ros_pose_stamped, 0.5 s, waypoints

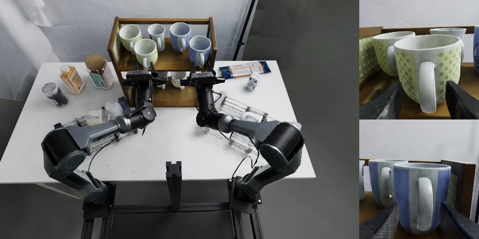R 397 -116 329, 99 6 15, 6 -100 2, 44. L 404 94 318, 100 4 5, 4 -100 -3, 45. Camera -162 -22 900, 49 -2 -87, -2 -100 0
right_pose: {position: {x: 0.3968, y: -0.1163, z: 0.3294}, orientation: {x: -0.653, y: -0.025, z: -0.757, w: 0.016}}
right_gripper: {position: 0.0445}
left_pose: {position: {x: 0.4037, y: 0.0938, z: 0.3185}, orientation: {x: -0.690, y: -0.005, z: -0.723, w: 0.024}}
left_gripper: {position: 0.0454}

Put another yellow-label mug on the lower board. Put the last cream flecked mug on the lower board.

right_pose: {position: {x: 0.3491, y: -0.1331, z: 0.3156}, orientation: {x: -0.669, y: 0.006, z: -0.741, w: 0.054}}
right_gripper: {position: 0.0459}
left_pose: {position: {x: 0.3546, y: 0.0984, z: 0.3089}, orientation: {x: -0.699, y: 0.053, z: -0.713, w: 0.024}}
left_gripper: {position: 0.0462}
